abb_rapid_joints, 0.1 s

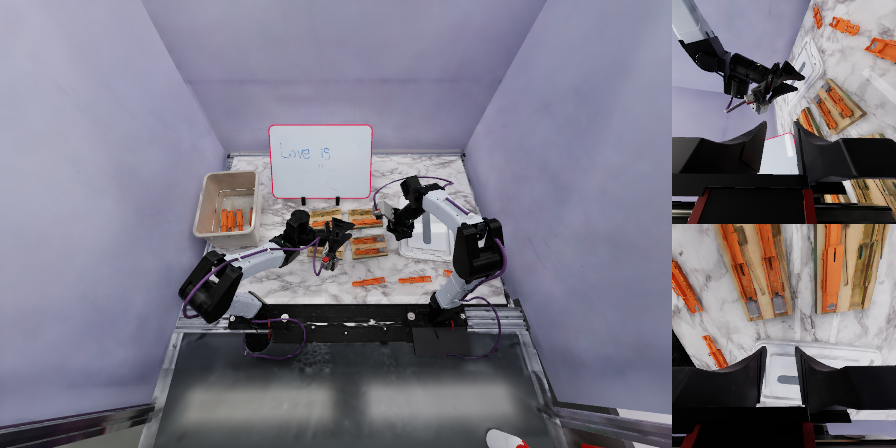R joints 14 97 70 -56 -23 -71, 294 -193 77, -1 40 -92, 100 -6 -4, 46. L joints -37 79 32 31 50 82, 244 -10 179, 3 -98 -18, -34 16 -93, 44. Camera -169 40 957, 49 0 -87, -1 -100 0
T_ROB_R: MoveAbsJ [14.3,97.3,69.7,-56.3,-22.6,-71.2], vmax, fine, tool0;
T_ROB_R: g_MoveTo 45.7;
T_ROB_L: MoveAbsJ [-36.9,78.6,32.4,31.0,50.0,82.4], vmax, fine, tool0;
T_ROB_L: g_MoveTo 44.2;

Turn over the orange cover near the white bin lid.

T_ROB_R: MoveAbsJ [1.8,83.5,55.9,-58.5,-24.2,-80.4], vmax, fine, tool0;
T_ROB_R: g_MoveTo 46.5;
T_ROB_L: MoveAbsJ [-41.9,92.7,57.8,-1.8,29.8,64.2], vmax, fine, tool0;
T_ROB_L: g_MoveTo 45.1;
